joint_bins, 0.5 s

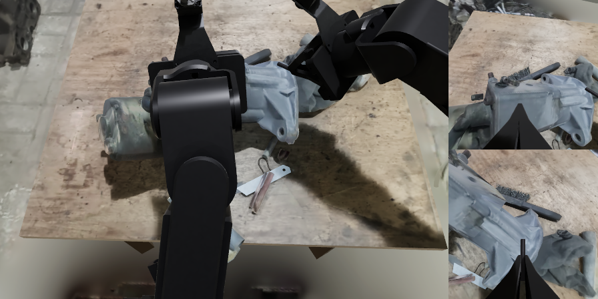R joints -53 -6 48 -53 -35 14 55, 577 151 142, 38 54 -75, 82 -57 1, 4. L joints 23 -14 -4 99 10 12 -71, 535 285 182, 77 9 -63, 13 -99 1, 0. Camera 244 233 548, 44 4 -90, 4 -100 -3

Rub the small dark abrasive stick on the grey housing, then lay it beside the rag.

127 128 128 130 128 129 128 0 128 126 125 128 130 131 129 0
